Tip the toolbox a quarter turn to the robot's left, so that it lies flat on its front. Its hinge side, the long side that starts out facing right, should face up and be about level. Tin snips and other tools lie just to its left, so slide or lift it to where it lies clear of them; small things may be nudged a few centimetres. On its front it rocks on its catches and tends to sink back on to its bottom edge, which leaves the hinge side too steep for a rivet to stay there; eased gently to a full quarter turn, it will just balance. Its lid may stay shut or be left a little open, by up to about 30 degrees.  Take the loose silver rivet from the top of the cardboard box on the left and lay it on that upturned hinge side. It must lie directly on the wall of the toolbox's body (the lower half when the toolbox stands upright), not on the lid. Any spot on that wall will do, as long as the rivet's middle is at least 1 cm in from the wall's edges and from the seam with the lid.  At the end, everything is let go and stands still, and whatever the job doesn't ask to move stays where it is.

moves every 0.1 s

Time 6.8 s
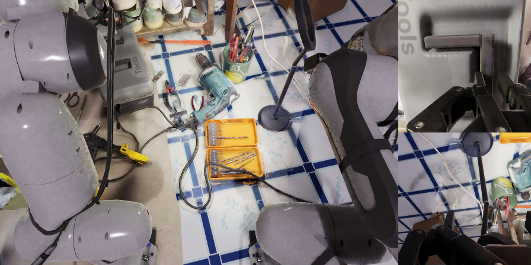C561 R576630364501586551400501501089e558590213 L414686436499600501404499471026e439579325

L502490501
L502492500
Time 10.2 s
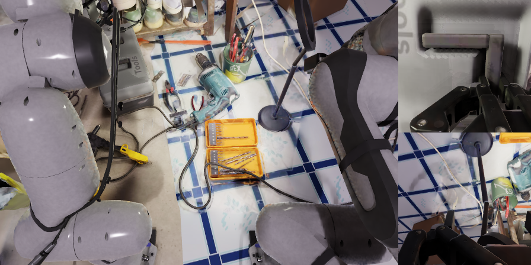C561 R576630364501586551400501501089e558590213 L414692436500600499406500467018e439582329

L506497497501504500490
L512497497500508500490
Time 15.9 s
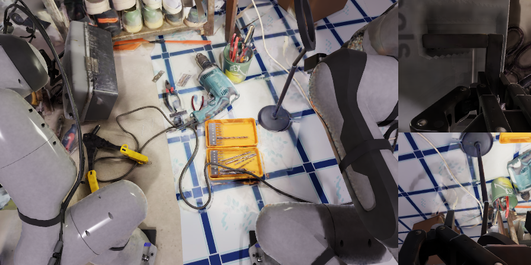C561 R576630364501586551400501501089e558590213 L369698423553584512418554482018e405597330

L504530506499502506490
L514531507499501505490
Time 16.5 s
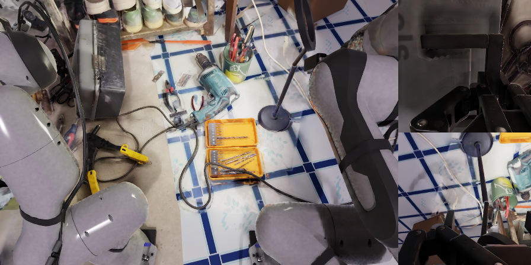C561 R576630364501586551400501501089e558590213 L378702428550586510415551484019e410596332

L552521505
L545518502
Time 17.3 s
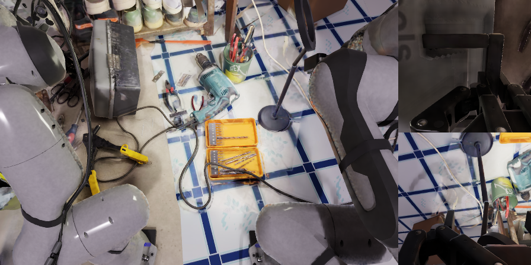C561 R576630364501586551400501501089e558590213 L388704429549587509415550483018e414593332

L484524494
L481526495
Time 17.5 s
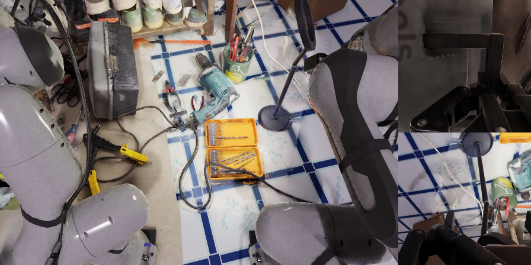C561 R576630364501586551400501501089e558590213 L387705428549587509415550482018e413594332

L481526496
L482525498
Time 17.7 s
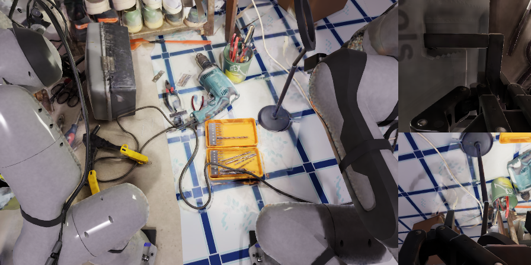C561 R576630364501586551400501501089e558590213 L384707426549586509416550481018e412595332

L485523500
L487520502
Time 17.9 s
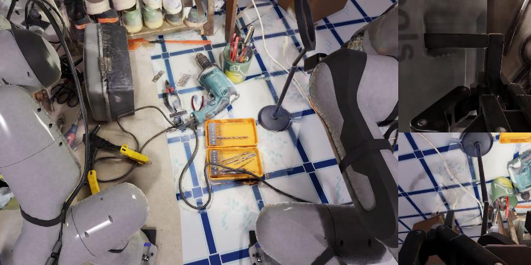C561 R576630364501586551400501501089e558590213 L383707426549586510416550481018e411595332

L490519502
L492519502
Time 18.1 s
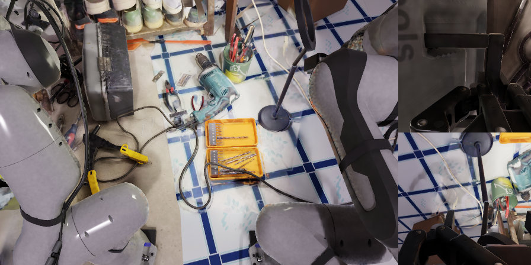C561 R576630364501586551400501501089e558590213 L382707426549587510416550481018e411595332

L494520501
L494520501
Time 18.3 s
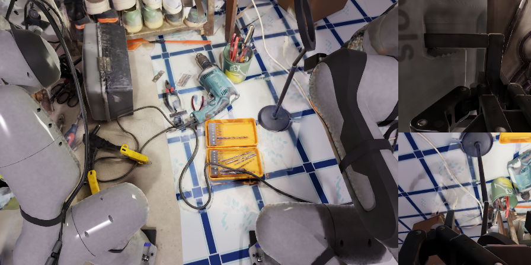C561 R576630364501586551400501501089e558590213 L382707426549587510416550481018e411595332

L494520501
L495519501
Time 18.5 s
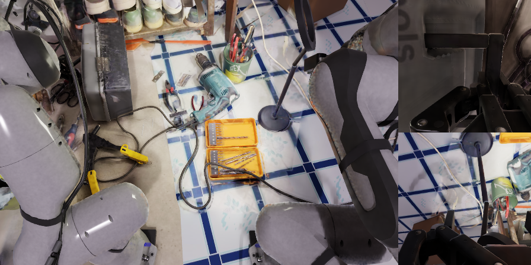C561 R576630364501586551400501501089e558590213 L380708426549587510415550481018e410596333

L498517501
L503514502
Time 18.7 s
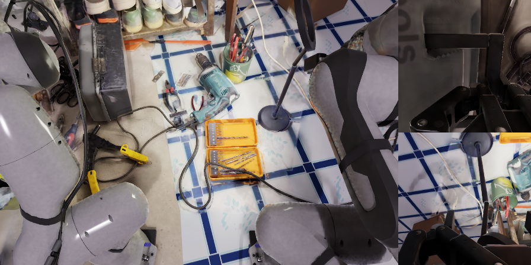C561 R576630364501586551400501501089e558590213 L379710426549587510415550482018e409598333

L506510502
L507506502
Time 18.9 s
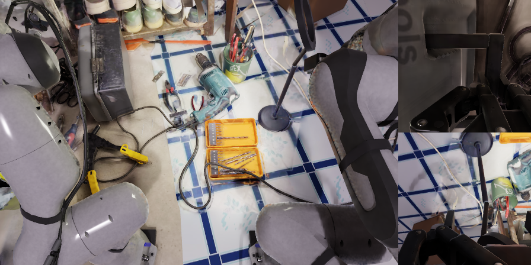C561 R576630364501586551400501501089e558590213 L379712426549586510416550482019e409599334

L506503502
L505501501
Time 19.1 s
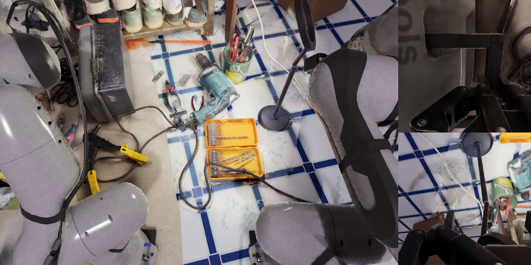C561 R576630364501586551400501501089e558590213 L380712426549586510416550482019e409599334

L504501501
L503501500
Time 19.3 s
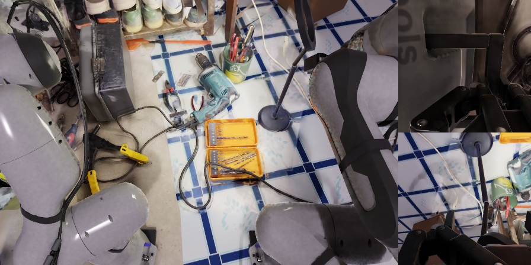C561 R576630364501586551400501501089e558590213 L380712427549586510416550482019e409599334

L502501499
hold
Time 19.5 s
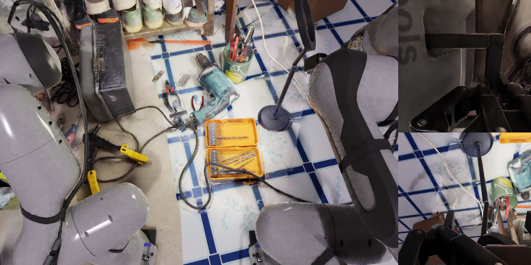C561 R576630364501586551400500501089e558590213 L380712427549586510415550482019e409599334

hold
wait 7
L501500498500500501514
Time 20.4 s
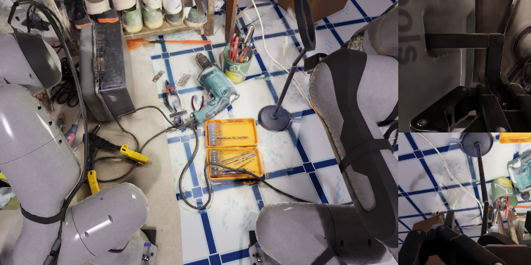C561 R576630364501586551400500501089e558590213 L380712427549586510415550482019e409599334

hold
L501500499500500501505
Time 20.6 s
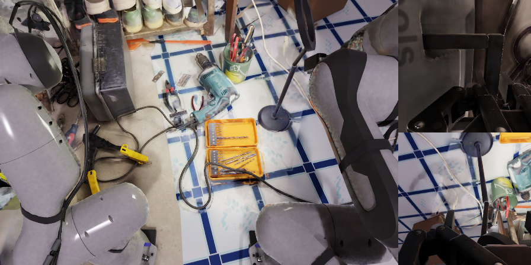C561 R576630364501586551400500501089e558590213 L381713427549587510415550482028e410599335

L500497498
L498493499
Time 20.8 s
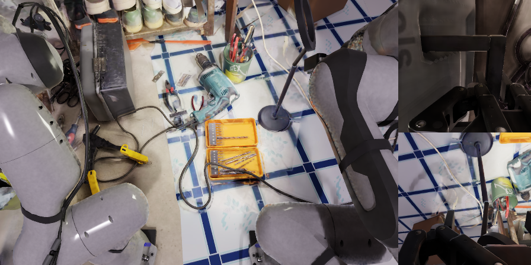C561 R576630364501586551400500501089e558590213 L382714427549587509415550482023e410599335

L496492498
L497492498501500499505
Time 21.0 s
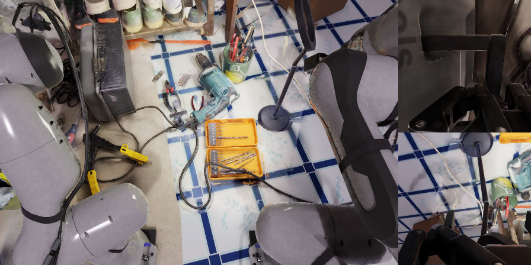C561 R576630364501586551400500501089e558590213 L381714427549587510415549482024e410599335

L497492498500500499505
L499493498500500499506
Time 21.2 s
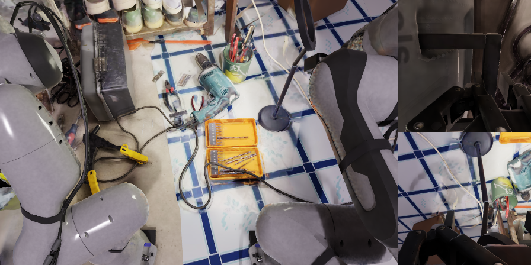C561 R576630364501586551400500501089e558590213 L380713427548587510415549482028e410598334

L501495498
L503497498500501499505
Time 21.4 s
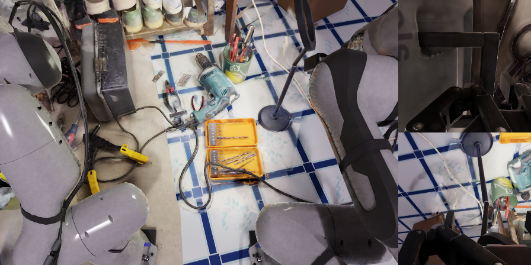C561 R576630364501586551400500501089e558590213 L380712427548587511415549482031e410598334

L505499498
L504500497
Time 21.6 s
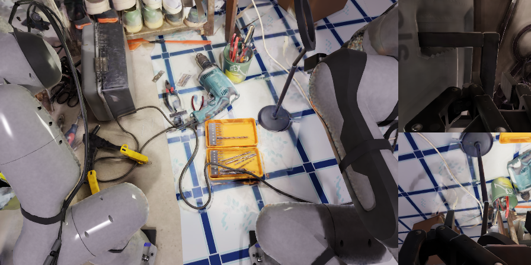C561 R576630364501586551400500501089e558590213 L380712427548587511415550482034e410598334

L504500498
L503500498500500499505
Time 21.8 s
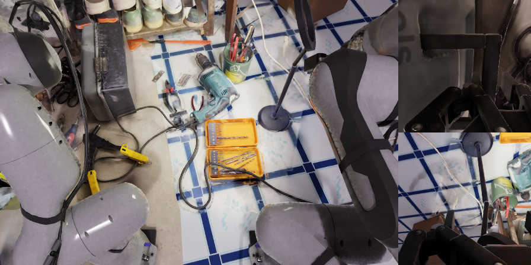C561 R576630364501586551400500501089e558590213 L381712427549587510415550482034e410598334

L502499499500500500505
L501499499500500500506
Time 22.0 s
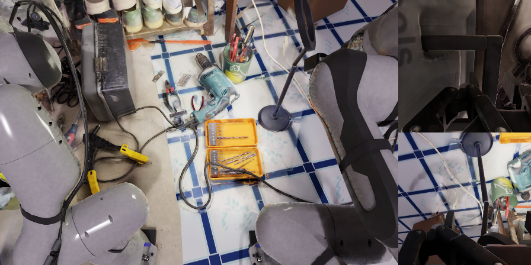C561 R576630364501586551400500501089e558590213 L381712427549587510415550482039e410598334

hold
L500499500500500500506
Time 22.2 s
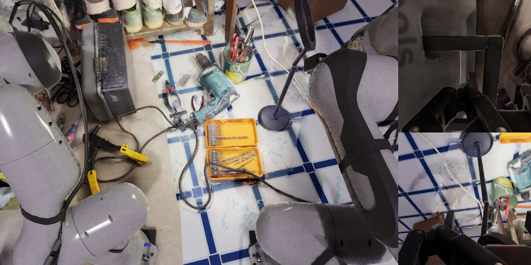C561 R576630364501586551400500501089e558590213 L381712427549587510415550482042e410598334

hold
L500500500500500500506
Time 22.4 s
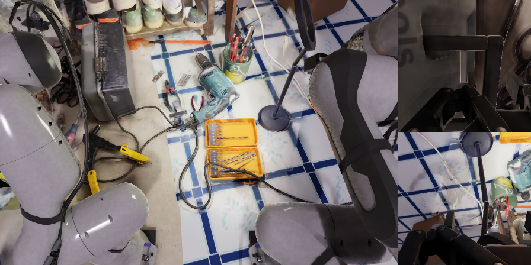C561 R576630364501586551400500501089e558590213 L381712427549587510415550482046e410598334

L501500500
L499496500
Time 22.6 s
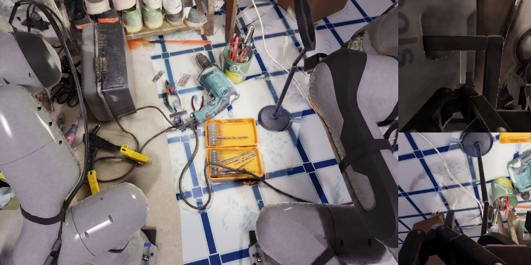C561 R576630364501586551400500501089e558590213 L381712427549587510415550482049e410598334

L496493500
L490483498
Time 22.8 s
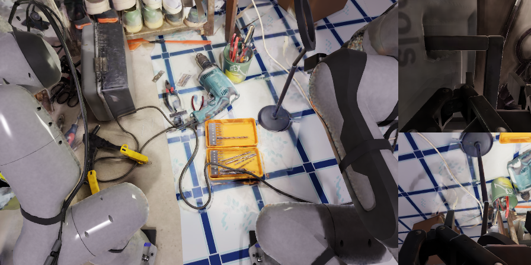C561 R576630364501586551400500501088e558590213 L381711426549586510415550482049e410597333

L485474497
L477461496
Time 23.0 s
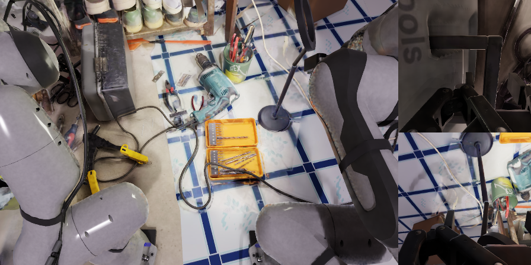C561 R576630364501586551400500501088e558590213 L380707426550586511416551483049e410596332

L470452496
L475464497
